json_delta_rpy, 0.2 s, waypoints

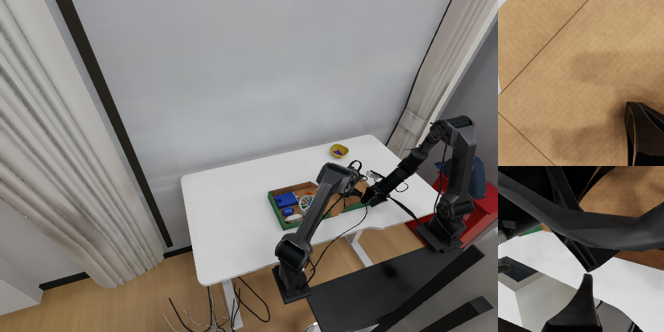R 217 -175 56, -4 61 -79, 0 -79 -61, 71. L 316 -122 16, 28 -26 -92, -70 -72 -1, 0. Camera -323 530 961, 70 -20 -69, -28 -96 -1

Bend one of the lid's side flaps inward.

{"right": {"position": {"x": 1.4, "y": -1.8, "z": -0.4}, "rotation": {"roll": -0.3, "pitch": -0.3, "yaw": -0.1}}, "left": {"position": {"x": -8.2, "y": 12.4, "z": -19.8}, "rotation": {"roll": 2.6, "pitch": 1.8, "yaw": 0.3}}}
